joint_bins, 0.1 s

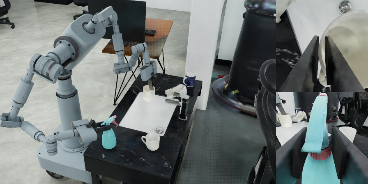R joints 109 -63 -56 -103 113 74 -79, 355 -408 168, 64 75 -14, 76 -65 -1, 30. L joints -147 -106 137 -116 7 128 -30, 438 142 92, 22 -6 -97, -26 -97 0, 8. Camera 922 -1472 1206, -28 78 -56, 94 34 0

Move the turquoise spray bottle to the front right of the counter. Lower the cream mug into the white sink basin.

129 132 127 135 132 137 124 0 128 121 134 138 130 123 123 0
